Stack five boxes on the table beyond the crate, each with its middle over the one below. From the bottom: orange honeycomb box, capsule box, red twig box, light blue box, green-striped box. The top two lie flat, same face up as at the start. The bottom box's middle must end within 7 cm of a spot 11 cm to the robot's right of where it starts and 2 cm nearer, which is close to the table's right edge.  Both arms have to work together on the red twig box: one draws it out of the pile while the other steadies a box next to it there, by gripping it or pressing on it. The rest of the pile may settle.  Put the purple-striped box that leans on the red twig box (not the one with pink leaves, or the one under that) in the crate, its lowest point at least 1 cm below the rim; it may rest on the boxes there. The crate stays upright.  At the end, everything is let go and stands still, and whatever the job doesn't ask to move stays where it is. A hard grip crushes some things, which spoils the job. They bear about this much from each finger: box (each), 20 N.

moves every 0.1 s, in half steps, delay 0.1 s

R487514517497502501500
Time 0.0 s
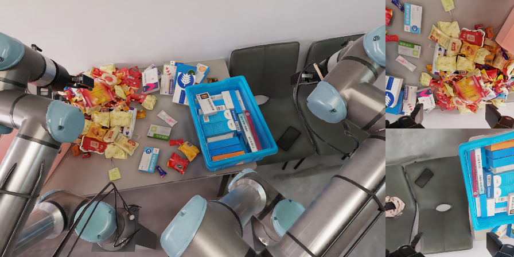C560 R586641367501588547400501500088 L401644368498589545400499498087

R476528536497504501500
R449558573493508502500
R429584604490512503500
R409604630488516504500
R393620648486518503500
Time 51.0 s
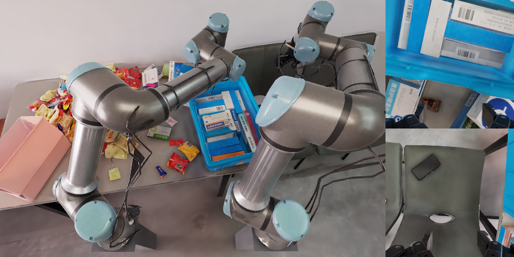C560 R598694435497598517402500479067 L509706435494599514413502451080

L324500336493426495500
L324500336493426495500
L324502336493426495500
L324504336495426496500
L325520339495426496500
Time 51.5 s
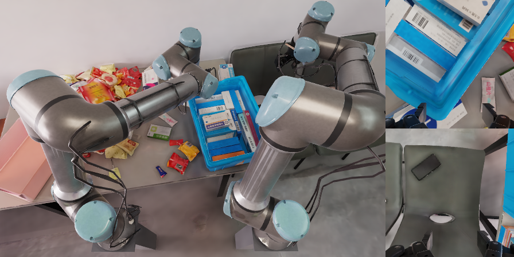C560 R598694435497598517402500479067 L482705410492599508438502422080

L329534340495428496500
L342570351495432496500
L355602362495438496500
L388626394497452497500
L418640422497466497500
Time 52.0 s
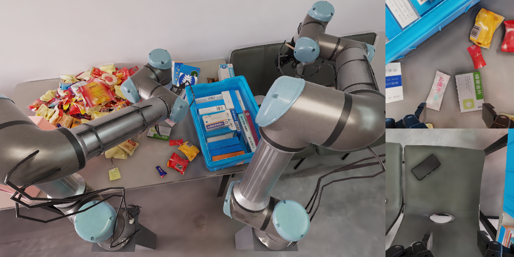C560 R598694435497598517402500479067 L458715388492600503469500405080

L448628451499478497500
L470610472499488497500
L485578484498494499500
L493548491
L498526495
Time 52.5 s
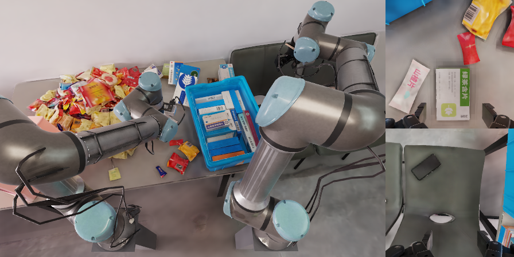C560 R598694435497598517402500479067 L452731382493600502477500403080

L499514497
L500508500
L500504500
hold
hold
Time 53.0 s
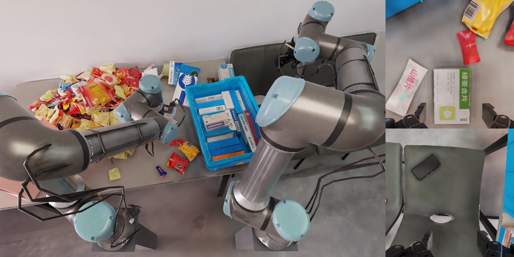C560 R598694435497598517402500479067 L452733382493600501478500403080

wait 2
L504518501
L506538502
L506558502
L502572501
L502572501
L499566502
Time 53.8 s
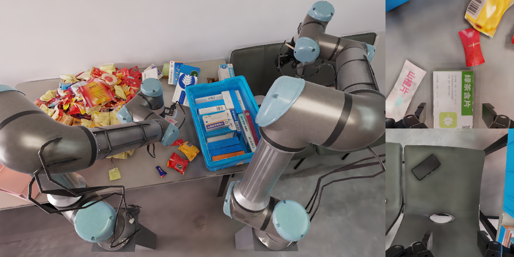C560 R598694435497598517402500479067 L452740382493600501478499403080

L498548499
L498530499
L498516499500500500482
L500508500500500500482
L500504500500500500482
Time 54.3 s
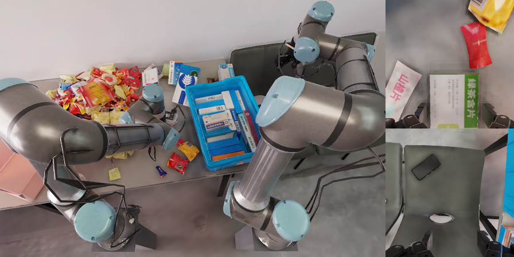C560 R598694435497598517402500479067 L452745382493600501478499403080

hold
L500484500
L500464500
L500424500
L501384503
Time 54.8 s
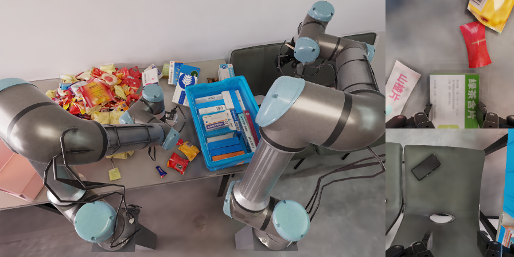C560 R598694435497598517402500479067 L452744382493600501478499403062

L501374503
L499374502
L500406500
L500436500
L500464500
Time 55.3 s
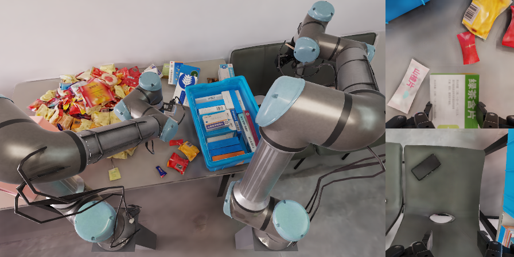C560 R598694435497598517402500479067 L452727382493600501478499403062

L500480500
L502488501
L502492501
L502494501
hold
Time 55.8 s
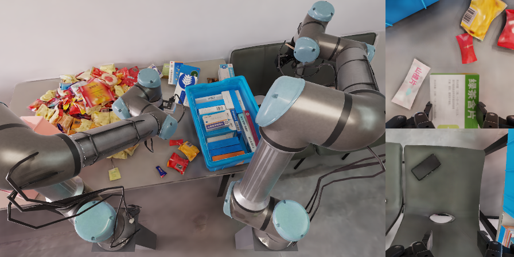C560 R598694435497598517402500479067 L452725382493600501478499403062

hold
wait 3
L499476502
L501448503
L523404524502510501500
L545368545502518501500
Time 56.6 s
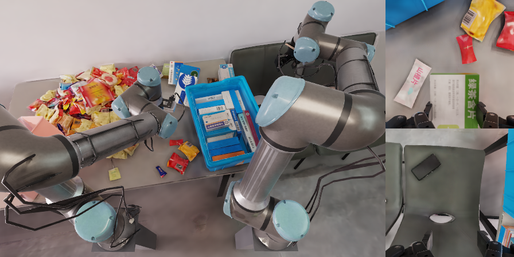C560 R598694435497598517402500479067 L452721383493600501478500403062

L585366581503536503500
L617374610505550504500
L645408638505562504500
L663438653507570505500
L674464663507576505500
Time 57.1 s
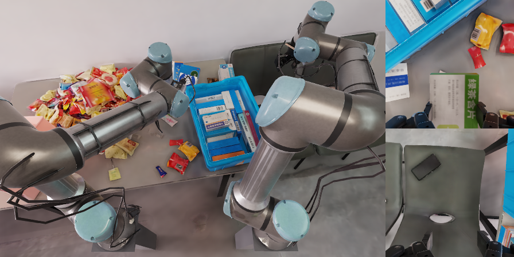C560 R598694435497598517402500479067 L468703398493600505456501410062

L680482670506578507500
L682494670506578507500
L683500673506580507500
L685504674506580507500
L685504674506580507500
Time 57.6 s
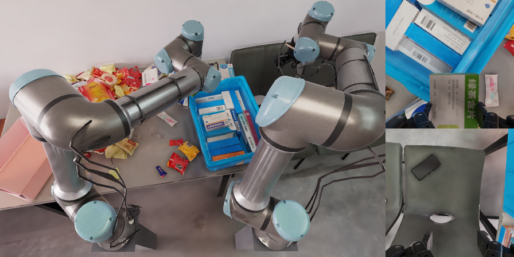C560 R598694435497598517402500479067 L495700423493599511424502435062

L685508674506580507500
L683510673506578507500
L678518669506576507500
L674526663504574506500
L647544638504564506500
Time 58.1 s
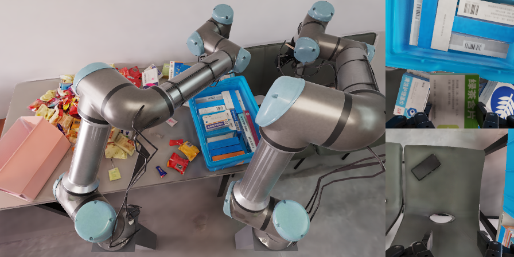C560 R598694435497598517402500479067 L523701450496598517404501471062

L620560613503554503500
L581590575503536503500
L549616546501522503500
L525620524500512500500
L512614513
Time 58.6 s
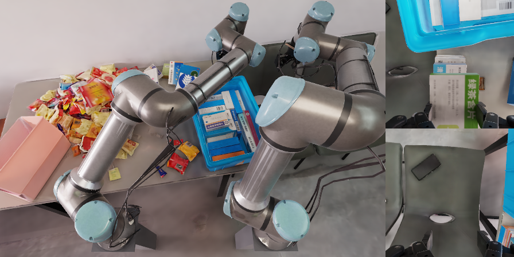C560 R598694435497598517402500479067 L537710463499598519400500492062

L504596508
L500578504
L497554503
L497534503
L495522502499500502516
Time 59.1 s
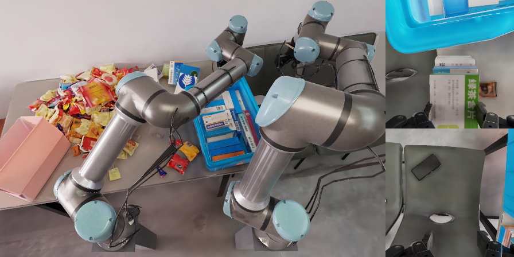C560 R598694435497598517402500479067 L539723464500598519400501494062

L495514502499500502516
L495484496499500502516
L495454492499500502516
L472408472
L448364455
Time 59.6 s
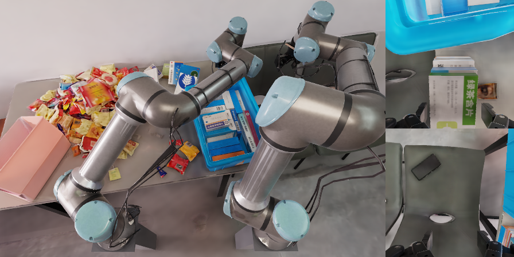C560 R598694435497598517402500479067 L538722463499598518400500494078

L403360429
L361372410
L323400397
L298426388
L283448383
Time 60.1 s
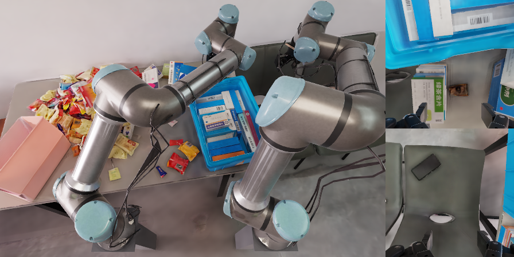C560 R598694435497598517402500479067 L520703452498598519400500494078

L276460380
L278468381
L280470381
L312476398
L342480413
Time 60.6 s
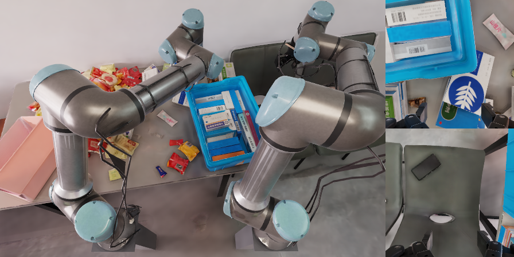C560 R598694435497598517402500479067 L488698434499598519400500494078

L392486440
L433492462
L463496480
L482498491
L491498496
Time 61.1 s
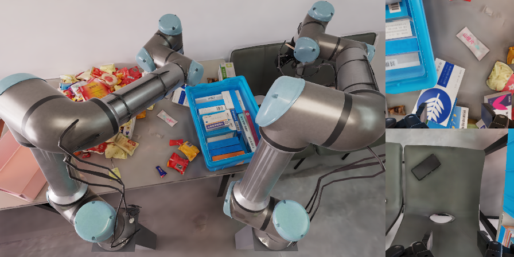C560 R598694435497598517402500479067 L475696427499598519400500494078

L496498499
hold
hold
hold
hold
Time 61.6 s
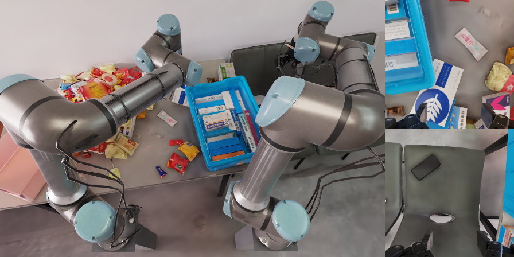C560 R598694435497598517402500479067 L474696427499598519400500494078

hold
hold
hold
hold
hold
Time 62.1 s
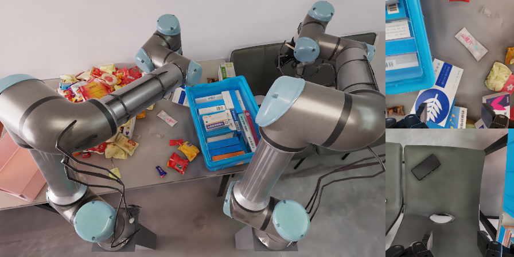C560 R598694435497598517402500479067 L474696427499598519400500494078

hold
hold
hold
hold
hold
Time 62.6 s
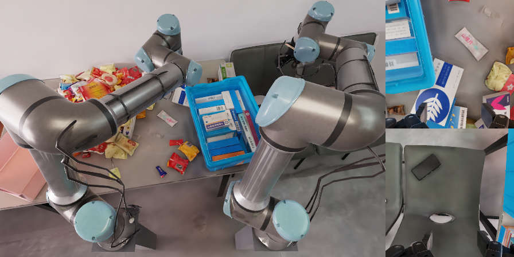C560 R598694435497598517402500479067 L474696427499598519400500494078

done
